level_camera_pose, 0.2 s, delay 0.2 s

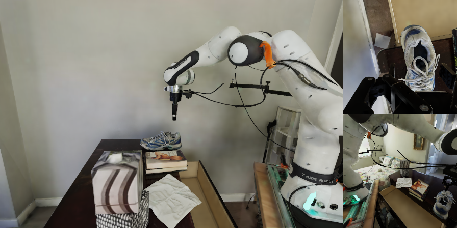R 35 311 1044, 0 100 -2, -5 -2 -100, 75. Camera 507, 1 26 96, 100 -5 0
R509578511500600498495498400075

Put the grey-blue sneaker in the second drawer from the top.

R509601511500600500493500400050
